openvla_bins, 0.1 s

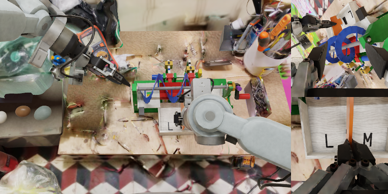R 123 72 822, -4 11 99, 100 0 4, 4. L -65 -40 733, 73 50 48, -48 -13 87, 54. Camera 844, -1 -44 -90

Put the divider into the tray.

128 129 130 128 130 126 0 127 128 129 128 128 129 153
